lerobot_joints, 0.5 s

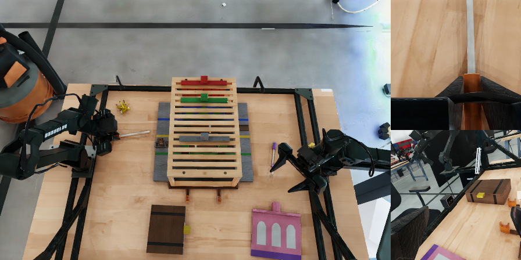R joints -4 3 10 -15 -38 13, -89 -256 216, -54 84 -10, 82 49 -29, 80. L joints 78 61 14 -30 29 63, 128 345 23, 8 -51 -85, -98 -18 1, 14. Camera -297 12 1047, 41 1 -91, 2 -100 0
{"right_j1.pos": -4.2, "right_j2.pos": 3.2, "right_j3.pos": 9.8, "right_j4.pos": -15.0, "right_j5.pos": -37.9, "right_j6.pos": 12.6, "right_grip.pos": 100, "left_j1.pos": 77.9, "left_j2.pos": 60.6, "left_j3.pos": 13.8, "left_j4.pos": -30.2, "left_j5.pos": 28.6, "left_j6.pos": 62.6, "left_grip.pos": 17}

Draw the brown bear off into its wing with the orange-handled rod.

{"right_j1.pos": -4.2, "right_j2.pos": 3.2, "right_j3.pos": 9.8, "right_j4.pos": -15.0, "right_j5.pos": -37.9, "right_j6.pos": 12.6, "right_grip.pos": 100, "left_j1.pos": 77.9, "left_j2.pos": 63.0, "left_j3.pos": 12.8, "left_j4.pos": -27.0, "left_j5.pos": 28.5, "left_j6.pos": 62.6, "left_grip.pos": 0}
